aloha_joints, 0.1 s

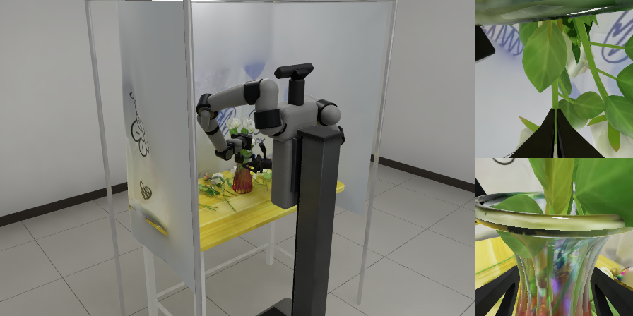R joints -2 53 -37 -91 43 -42 -38, 430 -127 156, 53 84 7, 85 -53 0, 63. L joints -76 15 -119 -85 -116 55 -27, 420 -130 301, 56 -83 2, 82 56 11, 2. Camera -1062 1170 907, 72 -60 -34, -64 -77 0
[-1.328, 0.260, -2.085, -1.482, -2.025, 0.954, -0.472, 0.02, -0.029, 0.925, -0.643, -1.581, 0.742, -0.726, -0.657, 0.70]

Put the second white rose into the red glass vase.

[-1.269, 0.239, -2.088, -1.415, -2.033, 0.958, -0.443, 0.00, -0.029, 0.925, -0.643, -1.581, 0.742, -0.726, -0.657, 0.54]
